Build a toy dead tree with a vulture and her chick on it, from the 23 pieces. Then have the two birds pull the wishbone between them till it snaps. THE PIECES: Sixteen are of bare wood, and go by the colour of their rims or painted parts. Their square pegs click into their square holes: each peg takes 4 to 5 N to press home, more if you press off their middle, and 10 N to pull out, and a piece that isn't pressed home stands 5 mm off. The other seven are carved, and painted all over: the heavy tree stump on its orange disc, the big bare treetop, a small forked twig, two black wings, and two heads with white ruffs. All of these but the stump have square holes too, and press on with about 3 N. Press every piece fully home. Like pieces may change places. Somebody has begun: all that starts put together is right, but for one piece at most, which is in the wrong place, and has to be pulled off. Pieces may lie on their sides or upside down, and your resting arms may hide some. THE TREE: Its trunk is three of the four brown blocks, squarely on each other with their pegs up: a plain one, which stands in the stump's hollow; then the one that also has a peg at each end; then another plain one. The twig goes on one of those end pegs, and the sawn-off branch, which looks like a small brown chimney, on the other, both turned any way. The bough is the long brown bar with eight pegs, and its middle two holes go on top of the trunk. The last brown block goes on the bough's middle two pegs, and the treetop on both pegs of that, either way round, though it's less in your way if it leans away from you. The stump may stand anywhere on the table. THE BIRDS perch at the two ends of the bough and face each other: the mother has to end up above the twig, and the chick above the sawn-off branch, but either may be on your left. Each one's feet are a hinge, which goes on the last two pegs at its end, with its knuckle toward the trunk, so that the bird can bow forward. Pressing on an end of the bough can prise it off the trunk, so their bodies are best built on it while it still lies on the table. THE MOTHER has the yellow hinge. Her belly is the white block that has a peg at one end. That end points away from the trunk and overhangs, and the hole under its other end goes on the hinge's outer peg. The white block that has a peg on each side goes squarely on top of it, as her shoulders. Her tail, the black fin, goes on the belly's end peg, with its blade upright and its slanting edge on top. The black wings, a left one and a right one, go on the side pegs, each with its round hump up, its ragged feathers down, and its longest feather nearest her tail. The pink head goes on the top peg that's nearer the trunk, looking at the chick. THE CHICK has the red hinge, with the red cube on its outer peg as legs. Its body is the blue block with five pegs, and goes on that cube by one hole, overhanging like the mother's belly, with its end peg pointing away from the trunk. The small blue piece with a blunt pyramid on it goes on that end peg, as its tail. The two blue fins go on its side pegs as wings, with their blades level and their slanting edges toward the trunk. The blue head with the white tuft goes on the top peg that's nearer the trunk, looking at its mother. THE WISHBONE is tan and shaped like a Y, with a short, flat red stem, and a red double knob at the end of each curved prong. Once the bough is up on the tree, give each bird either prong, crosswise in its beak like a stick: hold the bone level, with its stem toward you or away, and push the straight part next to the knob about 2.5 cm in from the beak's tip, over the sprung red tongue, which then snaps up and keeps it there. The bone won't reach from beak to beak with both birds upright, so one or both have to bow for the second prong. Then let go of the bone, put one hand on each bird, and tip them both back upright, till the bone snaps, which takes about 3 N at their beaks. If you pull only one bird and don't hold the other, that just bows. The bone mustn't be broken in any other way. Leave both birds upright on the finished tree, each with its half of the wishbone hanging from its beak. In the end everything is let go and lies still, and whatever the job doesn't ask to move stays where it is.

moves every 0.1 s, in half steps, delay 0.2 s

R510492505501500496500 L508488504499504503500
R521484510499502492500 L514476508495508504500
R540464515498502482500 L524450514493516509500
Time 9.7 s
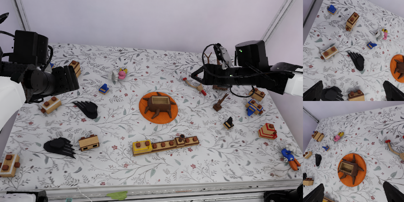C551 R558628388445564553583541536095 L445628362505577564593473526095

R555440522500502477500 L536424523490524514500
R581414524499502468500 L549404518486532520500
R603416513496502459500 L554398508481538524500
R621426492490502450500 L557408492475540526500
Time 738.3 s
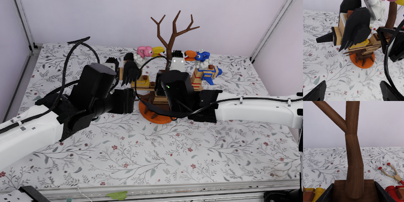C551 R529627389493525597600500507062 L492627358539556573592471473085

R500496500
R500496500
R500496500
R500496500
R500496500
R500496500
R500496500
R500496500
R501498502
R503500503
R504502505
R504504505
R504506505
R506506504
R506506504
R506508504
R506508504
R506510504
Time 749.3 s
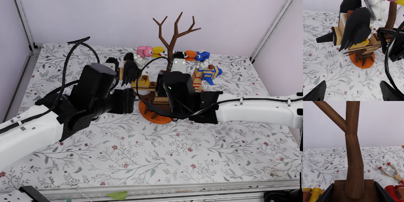C551 R530629389493525597600502507062 L492627358539556573592471473085

R497508499
R497508499
R497508499
R497508499
R498506501
R498508501
R498506501
R497506499
R499504498
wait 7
R501494504
R503486508
R503478508
R503468508
R505468507
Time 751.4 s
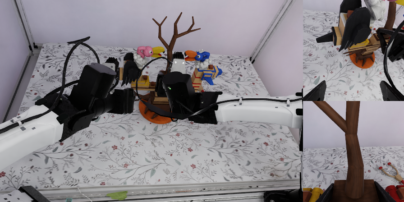C551 R529629389493525597600502507062 L492627358539556573592471473085

R505466507
R502472506
R501476502
R499478503
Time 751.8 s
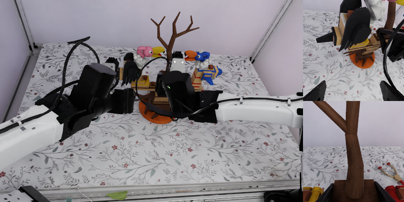C551 R529629389493526596600499508062 L492627358539556573592471473085

R498480501
R498482501
R498482501
R498482501
R498482501
R498484501
R498482501
R498484501
R498484501
R498486501
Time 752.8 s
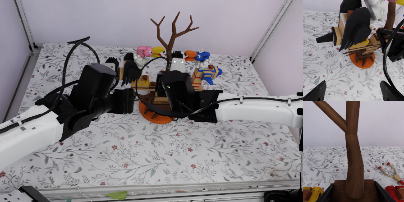C551 R529629389493526596600499508062 L492627358539556573592471473085

R500488500
R500492500
R503494501
R503492501
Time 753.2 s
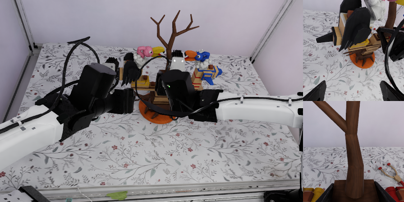C551 R529628389493526596600500508062 L492627358539556573592471473085

R503494501
R503494501
R500494500
R500494500
R500494500
R500494500
R500494500
R500496500
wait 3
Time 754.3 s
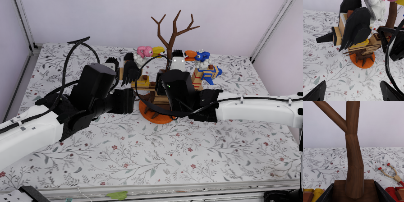C551 R529627389493525597600500507062 L492627358539556573592471473085

hold
R503500501
R503502503
R503504503
R505508502
R505510502
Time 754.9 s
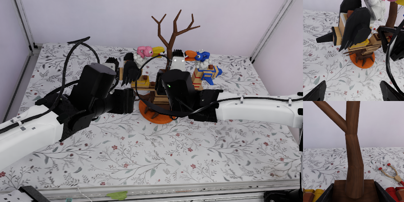C551 R529627389493525597600501507062 L492627358539556573592471473085

R505512502
R505514502
R507516502
R507516502
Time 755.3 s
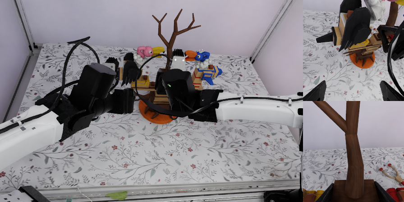C551 R528626390493524597600502507062 L492627358539556573592471473085

R507518502
R507518502
R507516502
R505512502
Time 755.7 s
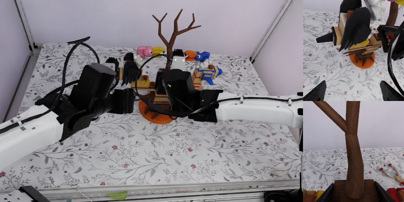C551 R529627390493524597600502507062 L492627358539556573592471473085

R503506503
R501504504
R501502504
hold
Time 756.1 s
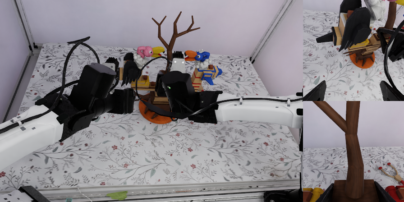C551 R529628389493525597600501507062 L492627358539556573592471473085

R498504501
R497504499
R497506499
R497508499
R497510499
R497510499
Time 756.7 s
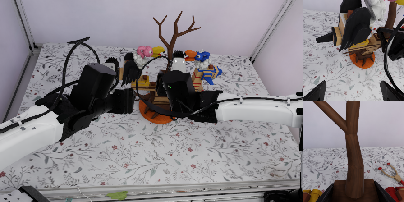C551 R530628390493525597600501507062 L492627358539556573592471473085

R497510499
R497508499
R497510499
R497510499
